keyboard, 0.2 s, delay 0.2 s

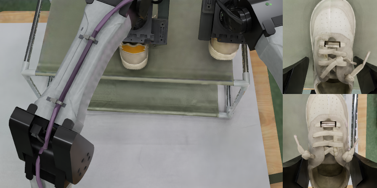R 156 617 431, 4 78 62, 100 3 -9, 64. L -32 652 442, -1 88 47, 100 4 -6, 86. Camera 864, -2 90 43, 100 2 0

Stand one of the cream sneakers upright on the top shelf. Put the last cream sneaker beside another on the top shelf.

R> a8 r4 w3 i2 e4 l1 x41 L> a1 r20 s21
